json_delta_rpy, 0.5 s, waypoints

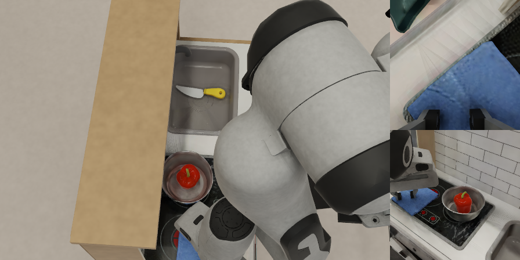R 306 170 20, 6 5 -100, 76 -64 2, 28. Camera 333 351 1033, 3 -42 -91, -100 -7 0

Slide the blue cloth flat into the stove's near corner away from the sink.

{"arm": {"position": {"x": -0.3, "y": -2.8, "z": 37.4}, "rotation": {"roll": -0.1, "pitch": 0.7, "yaw": -4.3}, "grip": 0.50}}
